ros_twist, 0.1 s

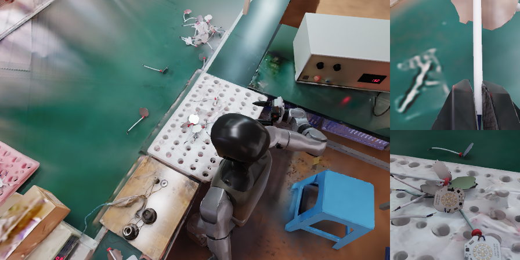R 82 -306 179, 90 43 -3, 43 -90 0, 82. L 138 439 88, 73 14 -67, -18 -90 -40, 3. Camera -50 303 983, 30 -42 -86, -81 -58 0

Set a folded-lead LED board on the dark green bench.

right_twist: {linear: {x: 0.000, y: 0.000, z: 0.000}, angular: {x: 0.00, y: 0.00, z: 0.00}}
right_gripper: {position: 0.082}
left_twist: {linear: {x: -0.019, y: 0.052, z: -0.085}, angular: {x: 0.13, y: -0.01, z: 0.11}}
left_gripper: {position: 0.000}
